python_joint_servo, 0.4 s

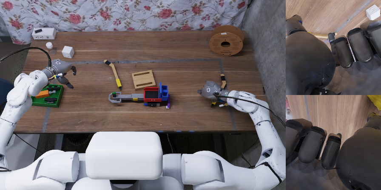R joints -66 -71 1 -95 -85 41 -13, 515 -396 72, 48 -29 -83, -67 -73 -12, 66, tips -63 -125 237, -62 -206 237, -23 -145 131, -4 -146 130, 13 -153 123. L joints 72 67 -20 -121 24 -4 -41, 495 326 227, 0 0 -100, 100 2 0, 64, tips -68 136 220, -70 214 218, -29 158 121, -10 158 117, 5 162 110. Camera -166 -42 1252, 50 1 -87, 1 -100 0
right.servo_j([-1.155, -1.234, 0.024, -1.662, -1.488, 0.724, -0.226])
right.gripper.move(0.066)
right.move_thumb(-0.063, -0.125, 0.237)
right.move_index(-0.062, -0.206, 0.237)
right.move_middle(-0.023, -0.145, 0.131)
right.move_ring(-0.004, -0.146, 0.130)
right.move_little(0.013, -0.153, 0.123)
left.servo_j([1.251, 1.165, -0.342, -2.115, 0.419, -0.062, -0.722])
left.gripper.move(0.064)
left.move_thumb(-0.068, 0.136, 0.220)
left.move_index(-0.070, 0.214, 0.218)
left.move_middle(-0.029, 0.158, 0.121)
left.move_ring(-0.010, 0.158, 0.117)
left.move_little(0.005, 0.162, 0.110)

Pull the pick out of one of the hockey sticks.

right.servo_j([-1.145, -1.229, -0.012, -1.594, -1.749, 0.668, -0.419])
right.gripper.move(0.057)
right.move_thumb(-0.061, -0.129, 0.237)
right.move_index(-0.059, -0.201, 0.237)
left.move_thumb(-0.069, 0.136, 0.220)
